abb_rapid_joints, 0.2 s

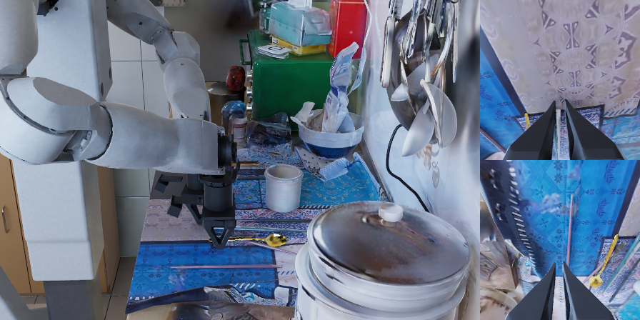R joints -43 -69 80 112 50 37 59, 396 -302 80, 0 0 -100, 2 100 0, 12. L joints 44 22 -91 -98 -49 -18 79, 350 -93 20, 0 0 -100, 17 98 0, 15. Camera 399 -1477 809, 3 91 -42, 100 -3 0
T_ROB_R: MoveAbsJ [-43.1,-69.1,79.9,112.4,50.2,36.6,58.7], vmax, fine, tool0;
T_ROB_R: g_MoveTo 11.5;
T_ROB_L: MoveAbsJ [44.4,22.1,-91.1,-98.2,-49.3,-18.2,78.6], vmax, fine, tool0;
T_ROB_L: g_MoveTo 15.2;

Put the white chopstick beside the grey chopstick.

T_ROB_R: g_MoveTo 11.3;
T_ROB_L: MoveAbsJ [44.4,21.7,-91.0,-97.6,-49.4,-18.7,78.1], vmax, fine, tool0;
T_ROB_L: g_MoveTo 15.1;
